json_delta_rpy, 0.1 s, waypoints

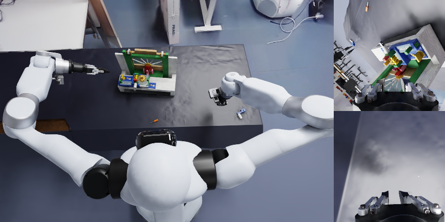R 381 -340 88, 12 0 -99, 98 18 11, 22. L 567 263 232, 8 -86 -50, 64 43 -64, 34. Camera -28 -21 1167, 34 -2 -94, -9 -100 -1

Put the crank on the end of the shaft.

{"right": {"position": {"x": -24.2, "y": -60.8, "z": -13.1}, "rotation": {"roll": -6.5, "pitch": 0.9, "yaw": 1.9}}, "left": {"position": {"x": -0.3, "y": 0.6, "z": -0.6}, "rotation": {"roll": 0.0, "pitch": 0.0, "yaw": 0.1}}}
